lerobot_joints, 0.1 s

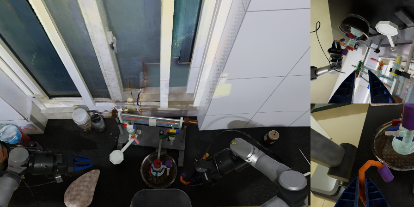R joints -63 -79 87 -93 30 -63 -11, 240 -169 134, -33 74 -58, 94 22 -26, 10. L joints -7 90 -20 -89 156 71 -10, 317 277 230, 12 -86 -50, 85 35 -39, 21. Camera 45 -24 1316, 45 1 -89, -1 -100 -2
{"right_j1.pos": -63.0, "right_j2.pos": -79.3, "right_j3.pos": 86.9, "right_j4.pos": -93.3, "right_j5.pos": 30.4, "right_j6.pos": -63.5, "right_j7.pos": -11.1, "right_grip.pos": 10, "left_j1.pos": -7.3, "left_j2.pos": 90.5, "left_j3.pos": -20.3, "left_j4.pos": -89.0, "left_j5.pos": 155.6, "left_j6.pos": 71.4, "left_j7.pos": -10.2, "left_grip.pos": 20}

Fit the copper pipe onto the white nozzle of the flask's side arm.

{"right_j1.pos": -72.1, "right_j2.pos": -76.2, "right_j3.pos": 88.7, "right_j4.pos": -102.4, "right_j5.pos": 42.0, "right_j6.pos": -62.4, "right_j7.pos": -2.2, "right_grip.pos": 0, "left_j1.pos": -7.3, "left_j2.pos": 90.5, "left_j3.pos": -20.3, "left_j4.pos": -89.0, "left_j5.pos": 155.6, "left_j6.pos": 71.4, "left_j7.pos": -10.2, "left_grip.pos": 21}
